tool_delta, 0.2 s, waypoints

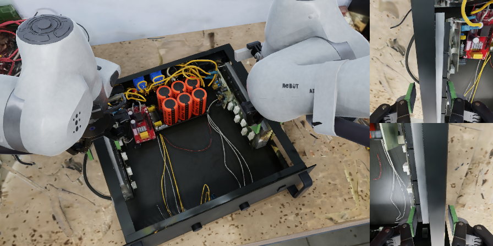R 184 668 375, 4 100 -7, 92 -1 39, 53. L -173 657 306, 0 100 -1, 92 0 40, 53. Camera 771, 0 87 49, 100 0 0

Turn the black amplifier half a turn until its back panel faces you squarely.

R500501499501506500501 L499499500500501501501
